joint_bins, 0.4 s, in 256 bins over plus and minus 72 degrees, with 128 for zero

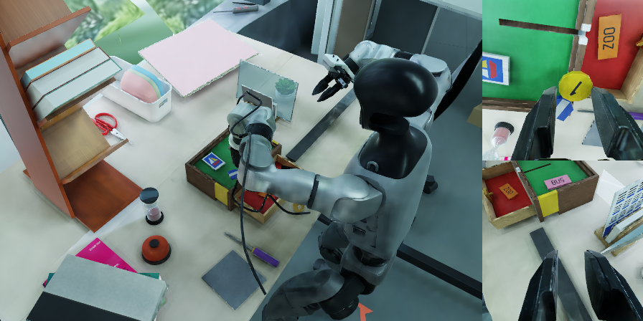R joints -11 -89 11 8 59 7 65, 272 -233 148, 40 71 -58, 87 -50 -1, 24. L joints -100 40 -83 3 -23 68 -74, 303 71 113, -2 -1 -100, -100 -6 2, 29. Camera -129 679 1012, 38 -52 -76, -81 -59 0

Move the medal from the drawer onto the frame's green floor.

128 128 128 128 128 128 128 73 133 107 131 169 129 137 133 0
